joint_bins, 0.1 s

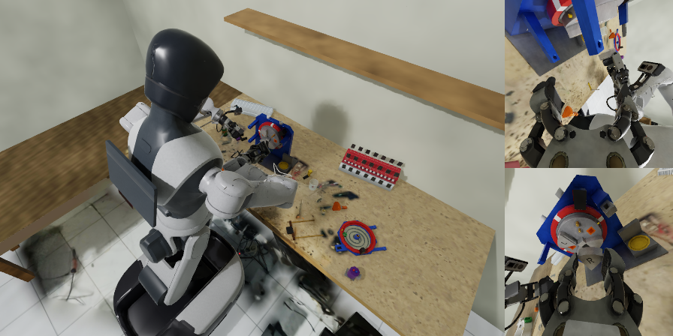R joints -25 -72 -18 -97 57 29 -86, 471 -6 185, 99 4 -16, -7 -76 -64, 44. L joints 62 -53 -71 -86 -6 -6 -66, 459 155 199, 25 -83 -50, -26 -55 79, 102. Camera -269 -590 1164, 47 43 -77, 67 -74 0

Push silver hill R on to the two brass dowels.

127 128 131 133 118 132 135 0 128 128 128 128 128 128 128 216
